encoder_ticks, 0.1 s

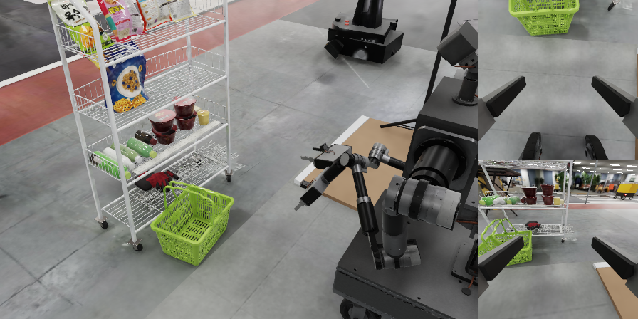R joints 86 -106 -101 -101 -48 29 31, 595 -191 468, 96 -13 -26, -13 -99 0, 82. L joints -86 -114 148 -98 42 97 -48, 509 40 399, 50 2 -86, 5 -100 0, 82. Torso joints 130. Base. Camera -21 1278 1505, 46 -69 -56, -83 -56 0
3025,838,895,894,1501,2381,2406,82,1064,748,3732,933,2524,3147,1507,82,130,0,0,2048

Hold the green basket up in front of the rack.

3025,838,895,894,1501,2381,2405,82,1064,748,3732,933,2524,3147,1507,82,130,2,0,2048
